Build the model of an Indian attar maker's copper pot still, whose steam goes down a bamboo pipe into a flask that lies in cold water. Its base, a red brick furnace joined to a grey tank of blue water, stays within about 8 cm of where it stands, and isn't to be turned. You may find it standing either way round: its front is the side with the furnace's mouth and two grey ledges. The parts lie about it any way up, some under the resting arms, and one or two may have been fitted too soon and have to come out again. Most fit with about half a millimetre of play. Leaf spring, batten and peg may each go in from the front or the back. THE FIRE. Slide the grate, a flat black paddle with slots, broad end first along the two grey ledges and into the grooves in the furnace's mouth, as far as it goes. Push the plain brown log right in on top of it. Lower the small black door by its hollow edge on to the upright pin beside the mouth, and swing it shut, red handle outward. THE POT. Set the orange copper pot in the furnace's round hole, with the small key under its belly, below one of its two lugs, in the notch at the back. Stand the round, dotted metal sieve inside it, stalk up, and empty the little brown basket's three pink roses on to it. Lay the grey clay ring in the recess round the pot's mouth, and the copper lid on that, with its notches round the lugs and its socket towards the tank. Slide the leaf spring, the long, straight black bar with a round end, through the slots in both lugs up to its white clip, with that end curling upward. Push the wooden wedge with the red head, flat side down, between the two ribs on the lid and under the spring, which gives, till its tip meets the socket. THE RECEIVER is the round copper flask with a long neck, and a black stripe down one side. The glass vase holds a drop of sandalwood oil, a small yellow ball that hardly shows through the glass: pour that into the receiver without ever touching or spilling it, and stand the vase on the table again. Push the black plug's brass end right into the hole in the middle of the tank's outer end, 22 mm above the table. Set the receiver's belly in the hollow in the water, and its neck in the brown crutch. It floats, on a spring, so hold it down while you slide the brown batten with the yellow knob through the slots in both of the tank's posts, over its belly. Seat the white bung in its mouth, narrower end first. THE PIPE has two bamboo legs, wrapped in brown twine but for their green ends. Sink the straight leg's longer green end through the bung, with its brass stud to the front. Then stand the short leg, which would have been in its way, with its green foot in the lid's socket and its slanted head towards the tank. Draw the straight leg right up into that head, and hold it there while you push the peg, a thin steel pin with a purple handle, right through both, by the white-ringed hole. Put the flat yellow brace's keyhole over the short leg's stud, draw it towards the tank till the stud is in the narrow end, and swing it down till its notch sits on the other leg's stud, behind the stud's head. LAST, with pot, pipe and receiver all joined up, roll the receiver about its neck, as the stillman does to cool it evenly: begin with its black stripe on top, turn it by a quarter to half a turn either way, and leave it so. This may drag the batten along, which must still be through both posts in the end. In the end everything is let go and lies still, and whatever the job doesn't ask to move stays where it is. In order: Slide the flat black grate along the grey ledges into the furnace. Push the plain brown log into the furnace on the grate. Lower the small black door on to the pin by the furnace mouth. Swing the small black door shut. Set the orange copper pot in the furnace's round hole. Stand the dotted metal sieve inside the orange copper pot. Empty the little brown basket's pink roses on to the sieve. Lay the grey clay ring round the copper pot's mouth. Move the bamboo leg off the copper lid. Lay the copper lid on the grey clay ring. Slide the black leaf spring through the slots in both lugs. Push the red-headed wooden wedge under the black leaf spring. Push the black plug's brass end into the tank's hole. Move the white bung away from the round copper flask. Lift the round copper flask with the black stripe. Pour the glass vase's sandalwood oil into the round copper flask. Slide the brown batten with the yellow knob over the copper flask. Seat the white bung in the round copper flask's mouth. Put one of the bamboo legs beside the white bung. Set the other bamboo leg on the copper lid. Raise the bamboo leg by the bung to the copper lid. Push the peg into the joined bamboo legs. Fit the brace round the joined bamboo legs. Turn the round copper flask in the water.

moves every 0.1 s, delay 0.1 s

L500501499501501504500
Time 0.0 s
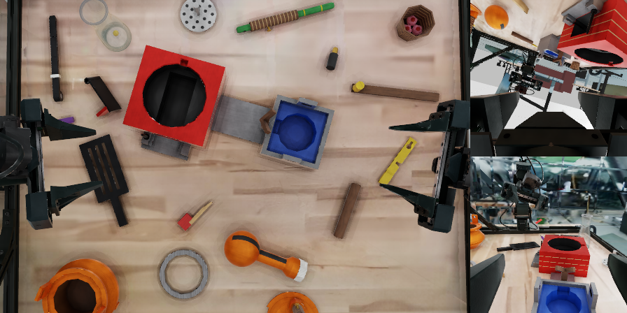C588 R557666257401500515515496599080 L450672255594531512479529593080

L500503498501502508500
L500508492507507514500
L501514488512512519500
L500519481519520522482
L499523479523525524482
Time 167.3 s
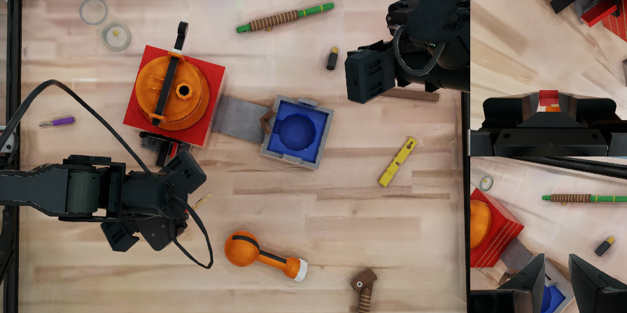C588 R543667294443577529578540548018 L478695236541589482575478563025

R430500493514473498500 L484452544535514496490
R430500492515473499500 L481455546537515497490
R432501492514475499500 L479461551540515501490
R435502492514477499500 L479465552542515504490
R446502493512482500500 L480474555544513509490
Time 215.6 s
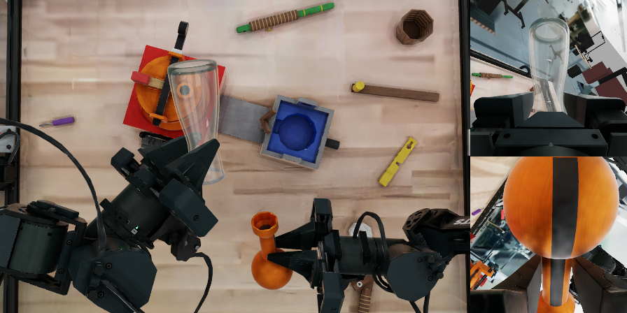C588 R516675219400505504494426433023 L492640263565524572554419477039

R501510512515493485490 L466520544467488476490
R499499521518492484490 L466522543467486475490
R505488536519491483490 L467525542468484474490
R514482546519489483490 L467526541468483474490
R527478551517489484490 L468528540470482474490
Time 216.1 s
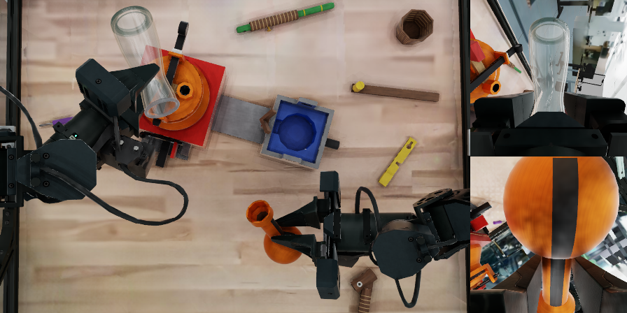C588 R518676230405532496487450415023 L474651284561535571510407536039

R537479550515490484490 L469530539470480473490
R538484543512493487490 L469531539472478472490
R534490537510495489490 L469532538473478472490
R519500532509499490490 L469534537474478472490
R506507531510503491490 L468534536475477472490
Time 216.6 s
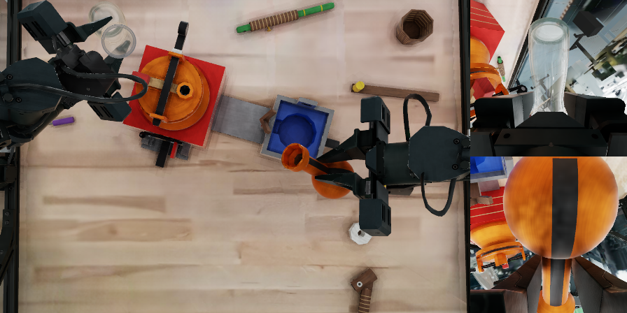C588 R533668252416554494489473404023 L457666304552542574451444566039

R489520531512506491490 L470534531478478474490
R478529534513508491490 L471534527482480476490
R475531528511508492490 L478530519487485482490
R477528522510507494490 L482527514490489487490
R483523514507506496490 L490521507494494492490
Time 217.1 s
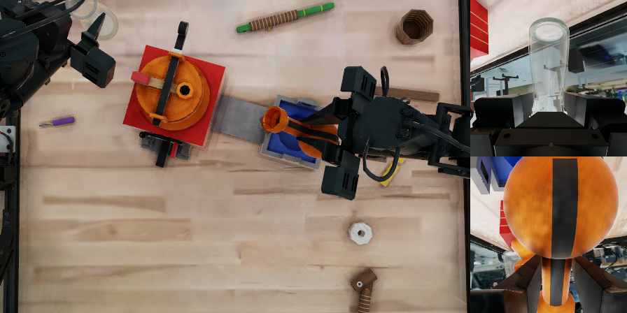C588 R526679267425565513477494403023 L443683316544546577416491553039

R488517509505504498490 L493518504497496495490
R493511505503502499490 L498511501499498497490
R496507503502502499490 L499507501
R499504501 L500503500
hold
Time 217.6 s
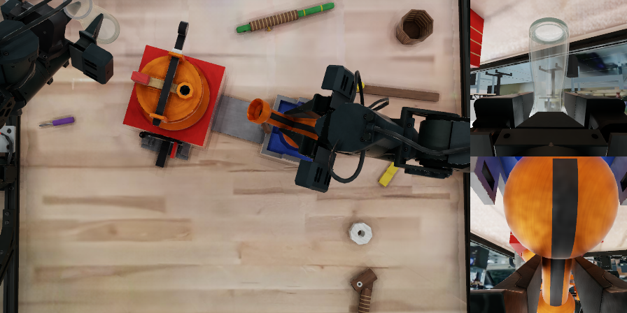C588 R522686270428566522472501404023 L441689318543546578413499549039

hold
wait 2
L500504500
L500508500
L500511500500501501490
L501511501
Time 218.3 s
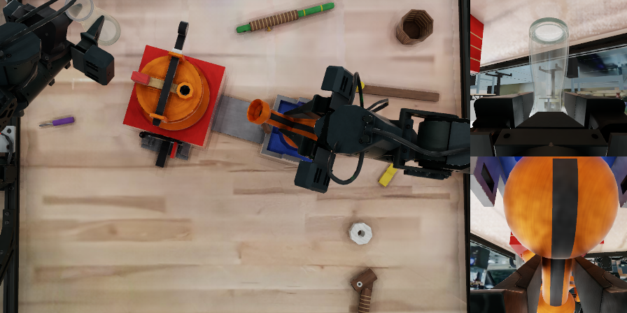C588 R522686270428566522472501404023 L441691318543546578413499549039

L500510501
L501506500500500501490
L500502500
hold
L500502499
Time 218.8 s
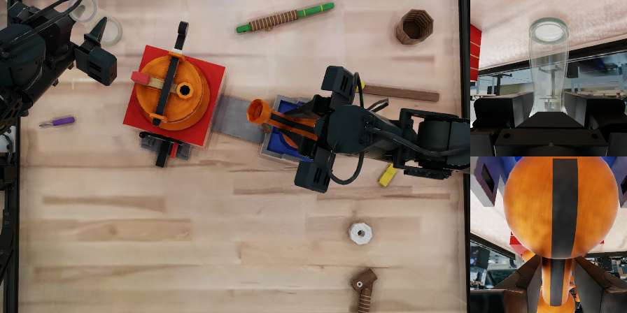C588 R522686270428566522472501404023 L441694318543546578413498549039

L500502499
hold
L499502500
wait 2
L500501499500500500515
L500501500500500500515
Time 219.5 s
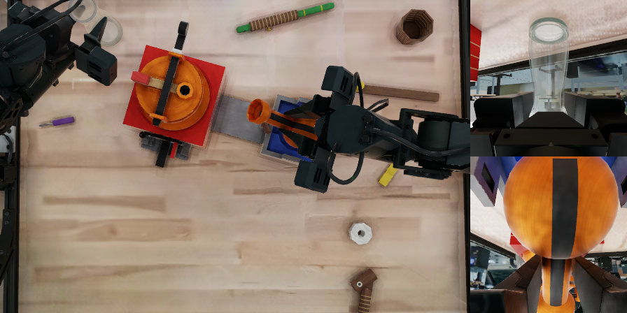C588 R522686270428566522472501404023 L441694318543546578413498549039

L499501500499500500513
hold
L501497501
L501498500
hold
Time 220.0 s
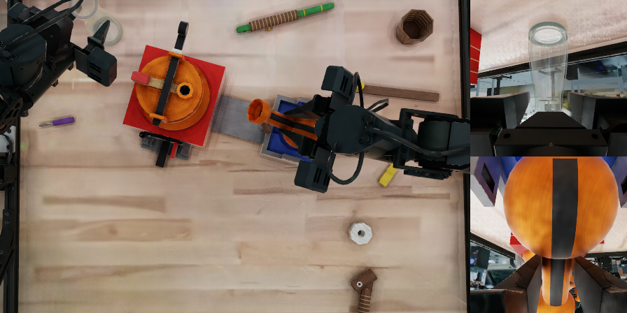C588 R522686270428566522472501404023 L441695318542547577413498549052

L497497495
L494495491
L492494487
L491493486
L494494490
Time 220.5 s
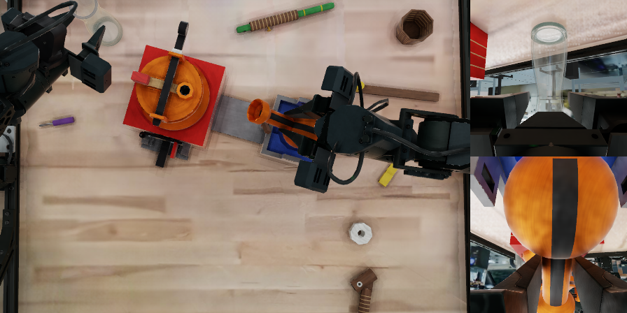C588 R522686270428566522472501404023 L439692314543547577413498549052

L496496494
L498498498
hold
hold
hold
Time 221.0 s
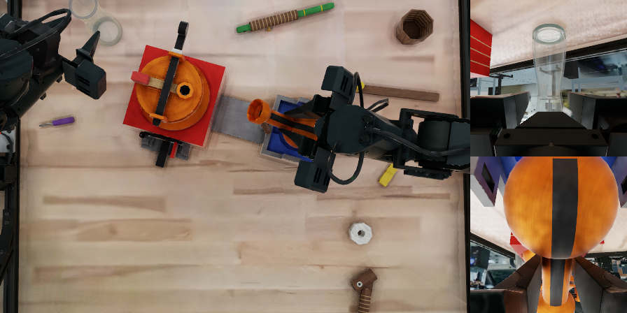C588 R522686270428566522472501404023 L438691312543547577413498549052

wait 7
R499499500
R498498501
R498501500
R500505500
R500509500500499499490
R500512501
R499516499499499498490
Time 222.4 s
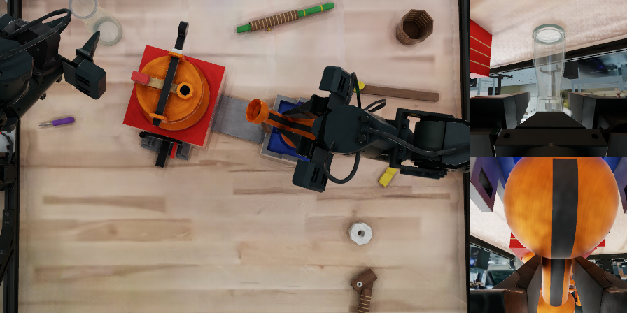C588 R521688270429567522471501404023 L438691312543547577413498549052

R499519500
R500518500
R500516499500500499490
R500510499
R500507500
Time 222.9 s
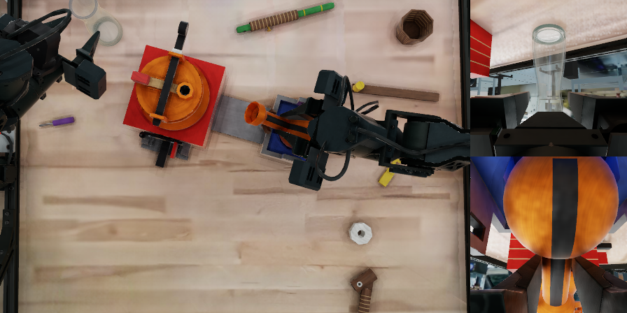C588 R521696270430568521472501404023 L438691312543547577413498549052

R500503500
hold
hold
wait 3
R500500500500500499514
R500499501500500500511
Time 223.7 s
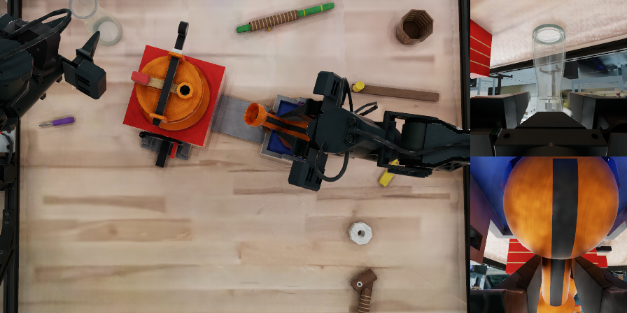C588 R521697270430568521472501404023 L438691312543547577413498549052

R500500500500500500509
hold
hold
hold
R504496499
R509492497
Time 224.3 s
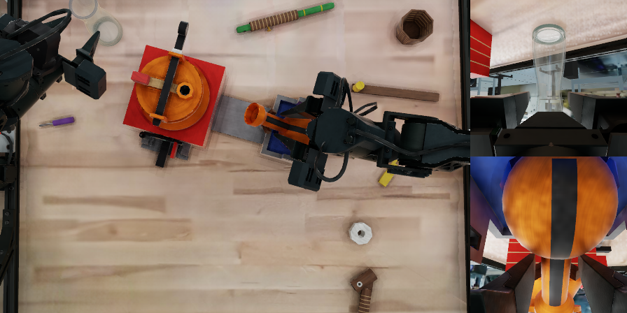C588 R521697270430568521472501404033 L438691312543547577413498549052

R513489496
R513488496
R510492497
R506494498
R503498500
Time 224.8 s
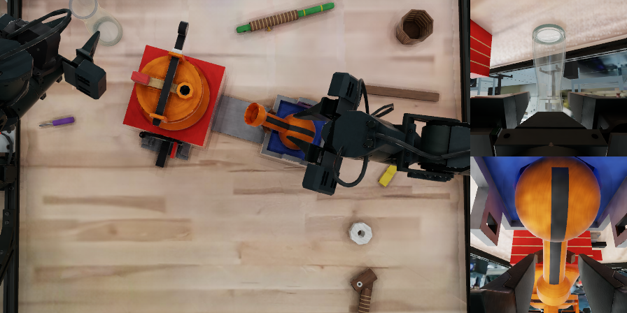C588 R526692269430568521472502404033 L438691312543547577413498549052

hold
hold
hold
R503495500498501500500
R505489499497502499500
R509487502491510498500
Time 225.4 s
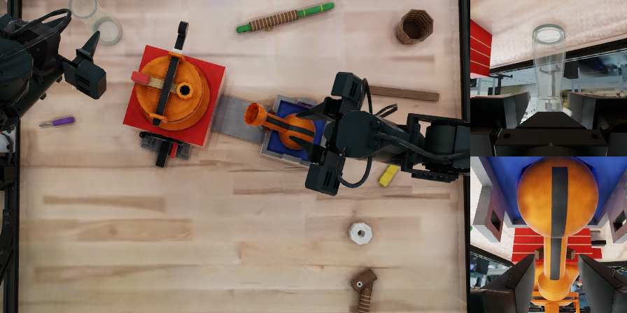C588 R527690269431569522471501404033 L438691312543547577413498549052

R513488505485517497500
R515494509478526497500
R516500511474533496500
R515504512473537495500
R515506512473539495500
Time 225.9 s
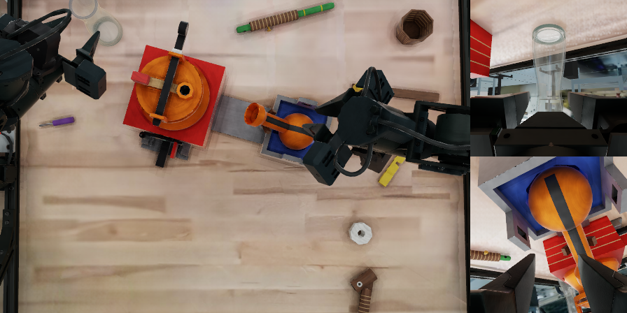C588 R533687273444580523435476428033 L438691312543547577413498549052

R515507513476541495500
R515507512477541495500
R515507512479542495500
R516507513481544494500
R516506511483544494500
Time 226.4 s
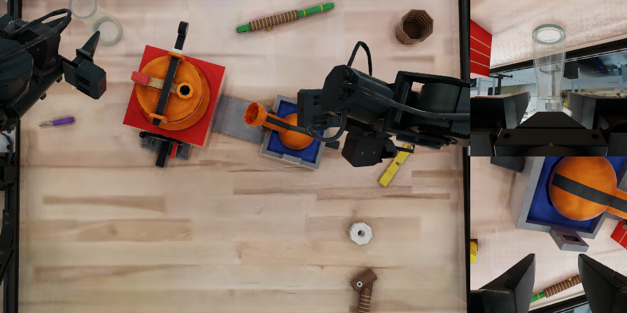C588 R541691280472594519405469509033 L438691312543547577413498549052

R515505512485545494500
R515506511487545493500
R515505511488546493500
R515506511490547493500
R515506511491546492500
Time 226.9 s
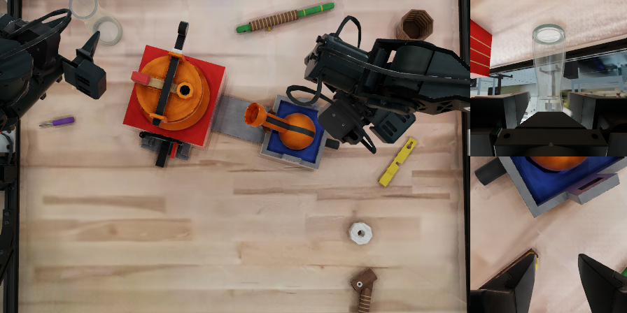C588 R548693286494599513434487574033 L438691312543547577413498549052

R515508510493544491500
R515510509495542491500
R512514508497535492500
R510516506498528493500
R507517503498517496500
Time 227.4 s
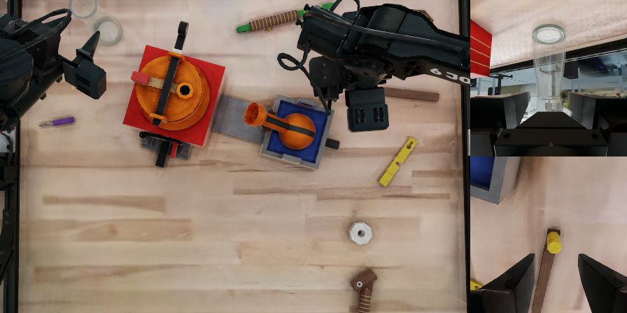C588 R556699291514599501497499600033 L438691312543547577413498549052

R505517501499511498500
R503513500500505499500
R502509500
R500504500
hold
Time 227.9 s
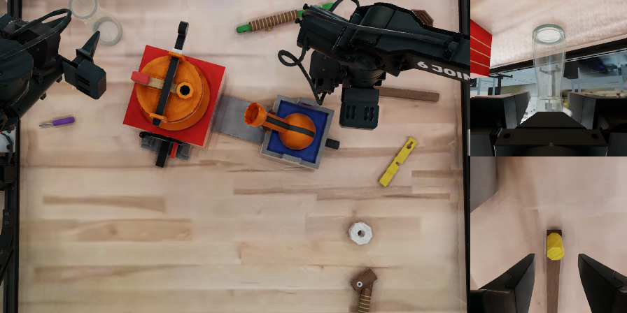C588 R558705291517599498511500599033 L438691312543547577413498549052

hold
hold
R502506500
R503513499
R504517499
R504519500
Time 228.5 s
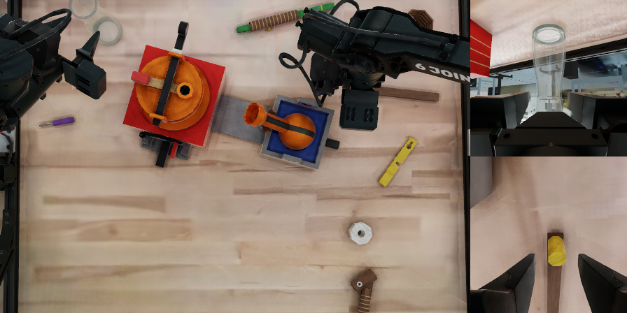C588 R559708291517599498511500599033 L438691312543547577413498549052

R503514499
R501509500
R499503500500499500468
R500501500500499499468
R500500500500500500480
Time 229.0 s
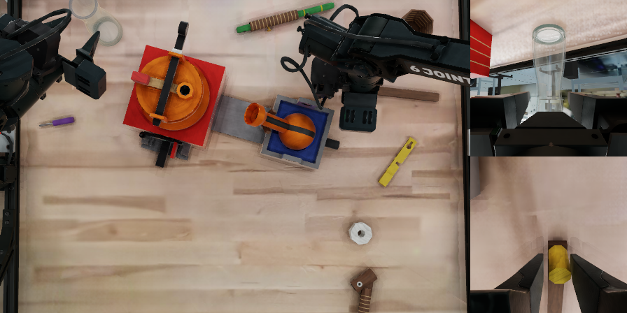C588 R560713291517599498511500599017 L438691312543547577413498549052

R500500500500500500487
R500500501500500500487
R500500500500500500487
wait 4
R500494500
R500489500
R498478504500506500490
R496470507500511501490
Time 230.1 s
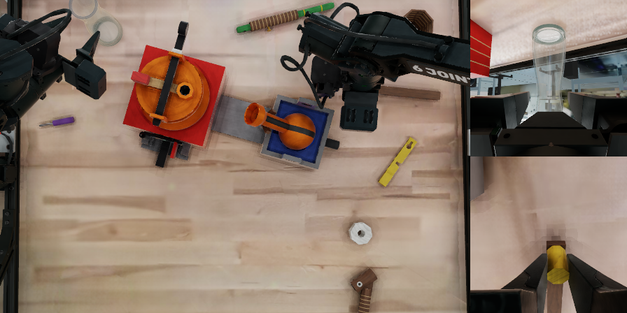C588 R559710292517599498511500599014 L438691312543547577413498549052

R493472514501522502490
R493480518501530502490
R490486525501539502490
R489489529500543502490
R488490531500545502490
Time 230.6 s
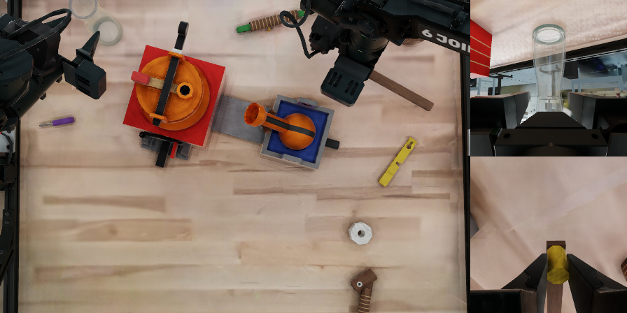C588 R555699301512599493556499583014 L438691312543547577413498549052

R489491531500545502490
R488490531499544501490
R488490533498545501490
R488491531498542501490
R490492527498539501490
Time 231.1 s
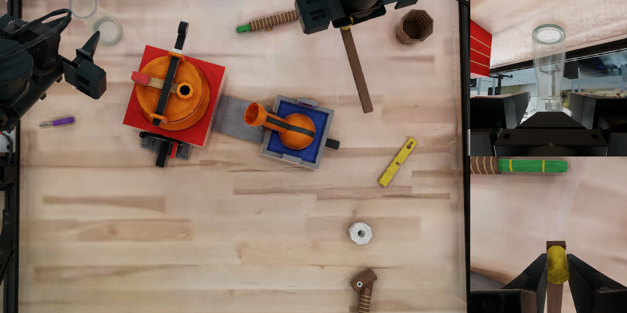C588 R550695316502599486598501520014 L438691312543547577413498549052

R491495519498531501490
R493497513497525500490
R494501504497516500490
R493504497499510500490
R496505493499505499490
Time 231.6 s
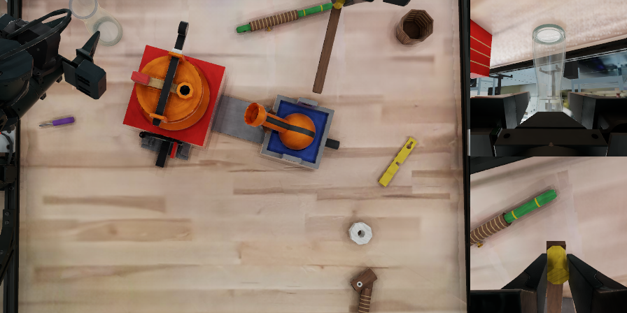C588 R547693323495599484597501476014 L438691312543547577413498549052

R497504495
R499501498
R499501498
hold
hold
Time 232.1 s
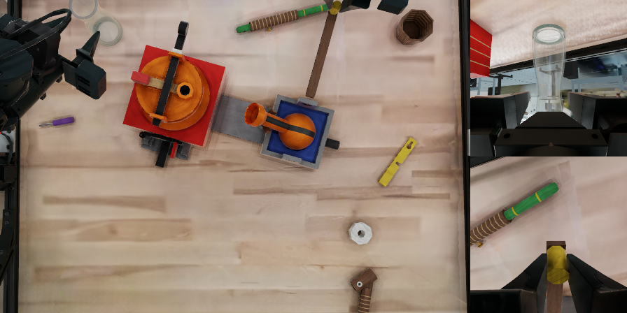C588 R545694321495599484596500473014 L438691312543547577413498549052

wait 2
L499496498500501501500
L498491496
L501476493504505504500
L503466491507509508500
L513459489511517514500
L523458488513523519500
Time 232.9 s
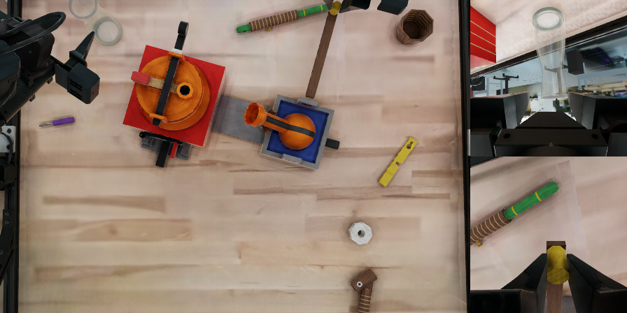C588 R545694321495599484596500473014 L439681309546546576418488556052

L537463483515528521500
L545469480515531522500
L550479474513533521500
L551485471512533520500
L552494466512532519500
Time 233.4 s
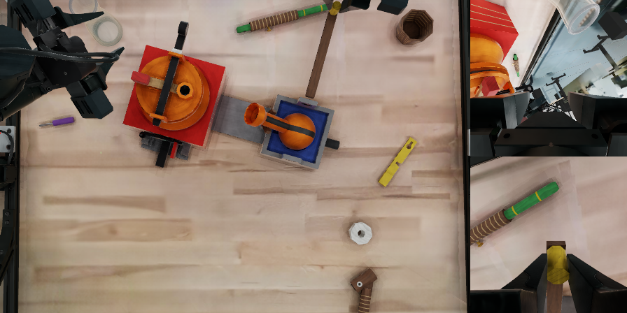C588 R545694321495599484596500473014 L459665300564551558467450580052

L551497464513532518500
L549503461513531517505
L548506460513531516505
L546510459514529514500
L544515459515529514500
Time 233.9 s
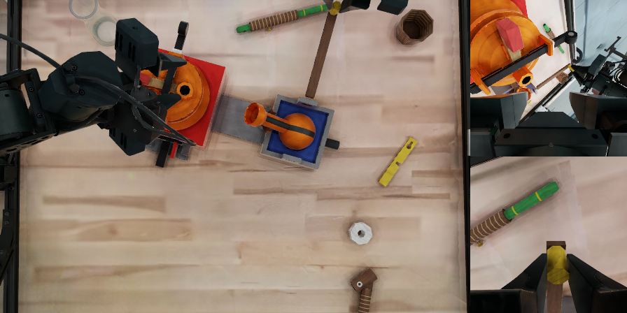C588 R545694321495599484596500473014 L485666282571563532528433569056

L539522467516524514500
L535524476517519512500
L528526490514511509500
L523525499511505506500
L516519504506502503500
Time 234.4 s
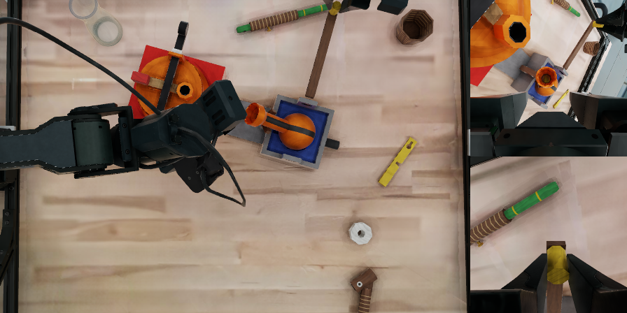C588 R545694321495599484596500473014 L502678270566571525561430537056

L511516504503500501500
L507510502
L504506502
L501502501
hold
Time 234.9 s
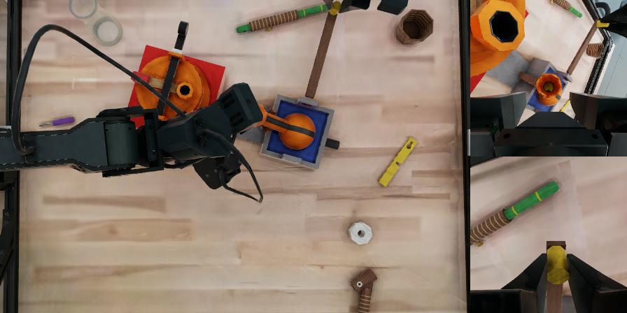C588 R545694321495599484596500473014 L507684272565571528563430534056

hold
hold
L504505502
L508509503
L511512505
L512512504
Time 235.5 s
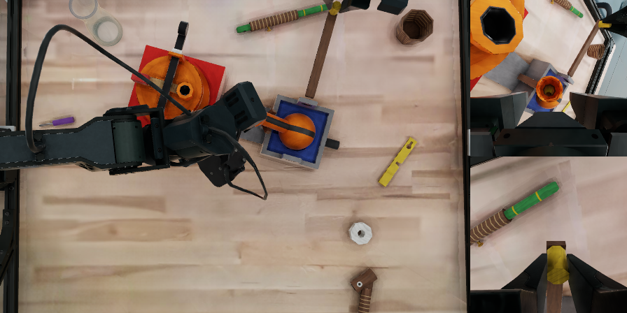C588 R545694321495599484596500473014 L508686273565571528562430535056

L509508503
L506505502
L503502500501501500460
L501501500500500500460
L500499500500500500460
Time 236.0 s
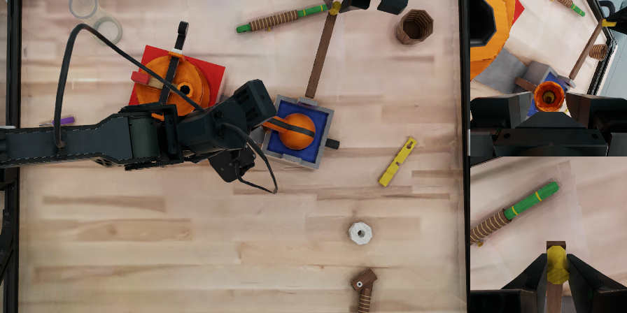C588 R545694321495599484596500473014 L512689275565571528562430534038

L500501500500500500463
L500500500500500500463
L500500499500500500463
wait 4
L501501500501500502490
L501501500501500503490
L503500500501500504490
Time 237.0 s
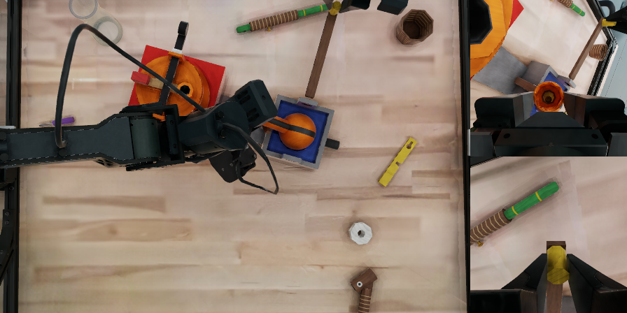C588 R545694321495599484596500473014 L512689274564572528563430534038

L504502499501500505490
L504502498502500506490
L503502499502500506490
L503502499502500505490
L503503500502500505490
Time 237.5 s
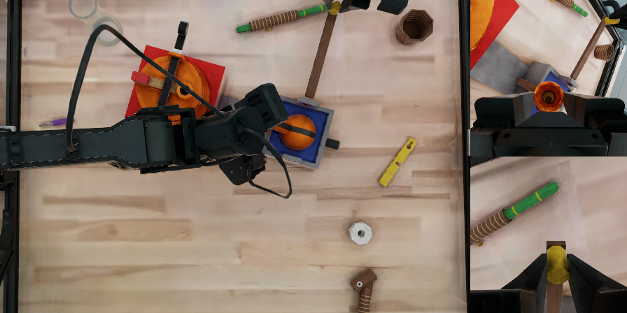C588 R545694321495599484596500473015 L513690274558576530569435533038

L503503499501500505490
L502502500501500504490
hold
hold
hold
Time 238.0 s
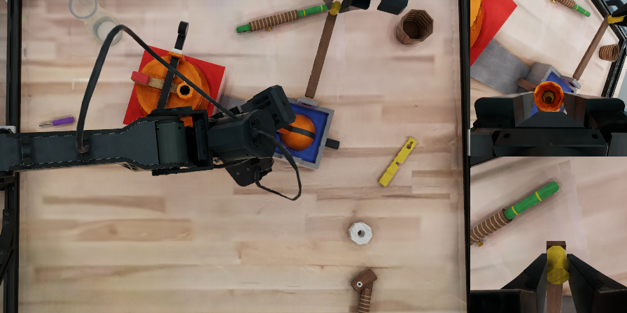C588 R545694321495599484596500473015 L514690274553579531572439532038

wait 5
R500500502501500500490
R500499502503500500490
R500499502503500499490
R501500502502500499490
R500500499
R499501496
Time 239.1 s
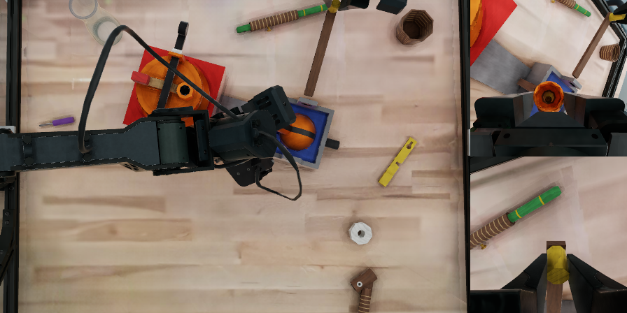C588 R545694322495599487596501473015 L514690274553579531572439532038

R498500493
R498500492
R498500492
R497500491
R498501491
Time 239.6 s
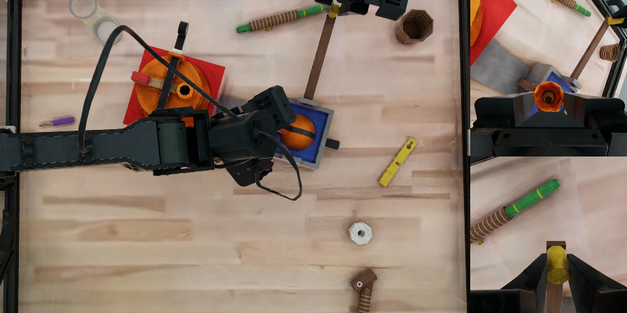C588 R545694319496599489596501473015 L514691274553579531573439531038

R497502491
R498502493
R498502495
R498501495
R498501495
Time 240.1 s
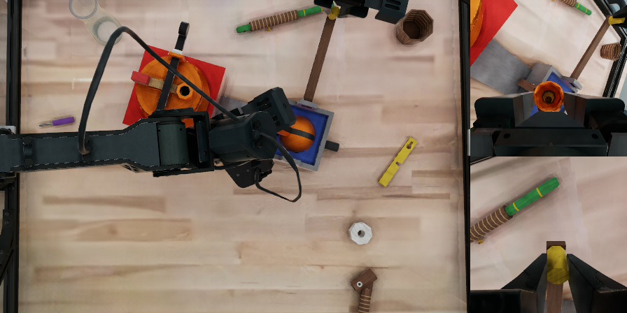C588 R545694319496599490596501472015 L514691273553579531573439531038

R498501495
R498502495
R498501495
R498501495
R498501495
R498502495
R498502495
R498501495
R498501495
R498502495
R498501495
R498501495
R497501496
R498501495
R498502495
R498502495
R498501496
R498501496
R498502495
R498502495
R498501495
R499501498
R501501501500500500490
R502501505
R503501507
R503500507501500500490
R503500505
R502501501
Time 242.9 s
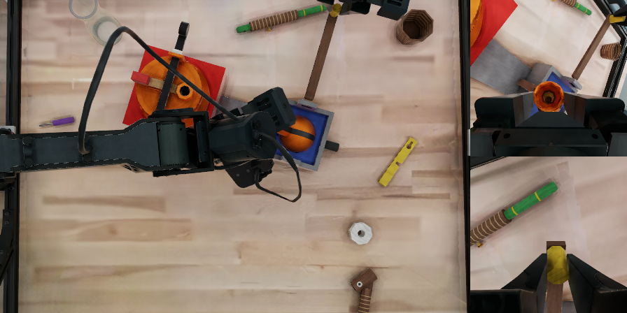C588 R546694320496599489596501472014 L514691273553579531573439531038

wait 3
R500500499
R499499497498500500490
R499500496
R499499498
R498500498
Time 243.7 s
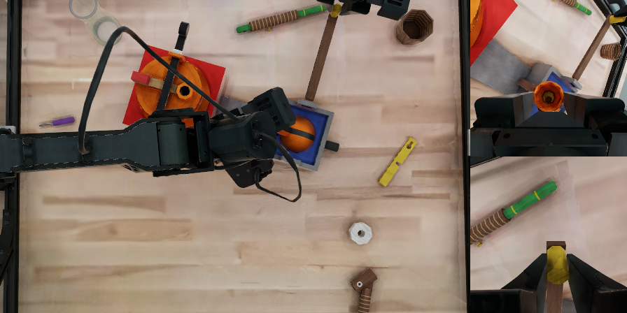C588 R546694319496599488596500472014 L514691273553579531573439531038

R498500499
hold
R500501499
R500502499
hold
hold
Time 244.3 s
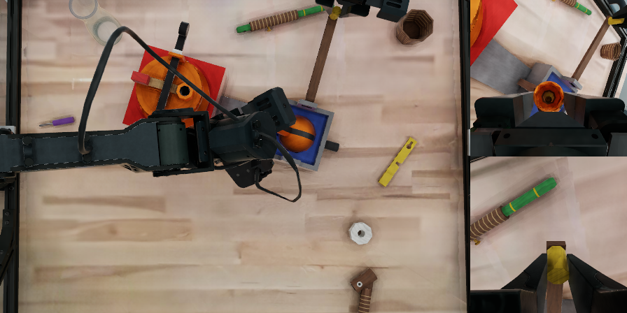C588 R545694319497599488596500473014 L514691273553579531573439531038

R500500499
R500499499
hold
R500499499
R499499499
R498499499
hold
R499501499
